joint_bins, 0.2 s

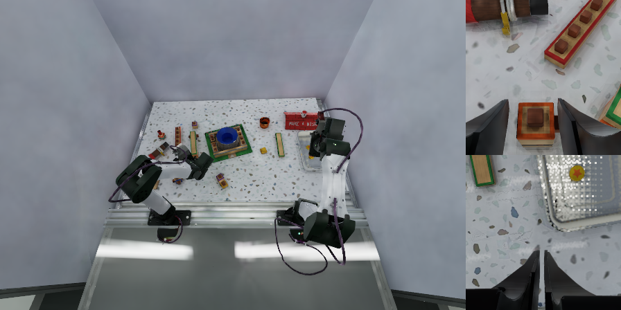R joints -15 57 62 -55 -5 -6, 242 -355 204, 64 -9 -77, -13 -99 1, 3. L joints -40 89 33 -16 -77 -69, 281 273 67, 67 70 -23, 72 -70 -1, 39. Camera -208 -47 932, 51 5 -86, 1 -100 -5

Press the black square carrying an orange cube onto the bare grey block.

128 128 128 128 128 128 12 128 127 128 126 128 126 117
